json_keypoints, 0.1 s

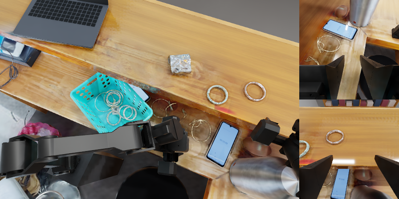R 351 -307 285, 77 1 -64, 2 -100 0, 86. L 209 -77 132, 17 -65 -74, -96 -27 2, 31. Camera 115 3 779, 32 13 -94, 38 -93 0
{"right": {"points": [258.4, -308.5, 362.1, 349.7, -254.0, 285.4, 351.5, -360.0, 285.4]}, "left": {"points": [188.9, 1.5, 220.2, 184.6, -83.9, 132.2, 234.1, -70.1, 131.3]}}

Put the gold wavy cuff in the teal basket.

{"right": {"points": [258.3, -308.4, 362.1, 349.7, -253.8, 285.6, 351.6, -359.8, 285.6]}, "left": {"points": [189.4, 2.2, 219.9, 185.4, -83.6, 132.3, 234.8, -69.8, 131.5]}}
